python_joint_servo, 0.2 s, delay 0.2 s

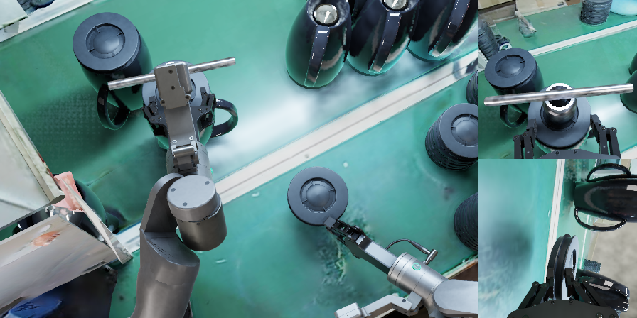R joints -31 51 -43 -108 -55 28 -21, 271 -171 85, 85 33 -40, 37 15 91, 14. L joints -31 11 44 -103 -62 50 54, 537 -18 296, 80 -25 -54, -30 -95 1, 71. Camera 197 61 1087, 25 -14 -96, -48 -88 0
right.servo_j([-0.533, 0.896, -0.752, -1.880, -0.962, 0.485, -0.375])
right.gripper.move(0.014)
left.servo_j([-0.546, 0.184, 0.776, -1.799, -1.088, 0.871, 0.946])
left.gripper.move(0.071)

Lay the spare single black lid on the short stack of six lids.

right.servo_j([-0.581, 0.797, -0.704, -1.995, -0.926, 0.728, -0.315])
right.gripper.move(0.000)
left.servo_j([-0.501, 0.159, 0.836, -1.881, -1.102, 0.848, 1.111])
left.gripper.move(0.072)
